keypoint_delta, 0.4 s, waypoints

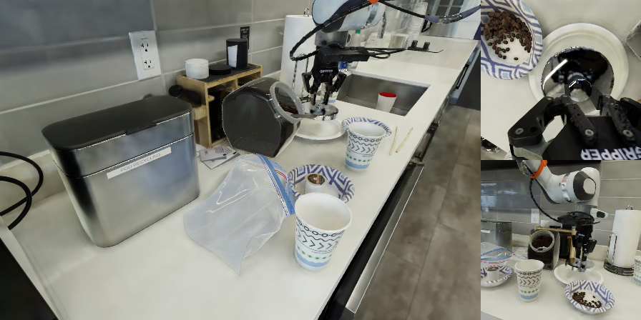R 262 305 836, 0 100 0, -99 0 -12, 38. Camera 408, 0 54 84, 100 -1 0

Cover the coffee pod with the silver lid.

R519431416461500495537500504
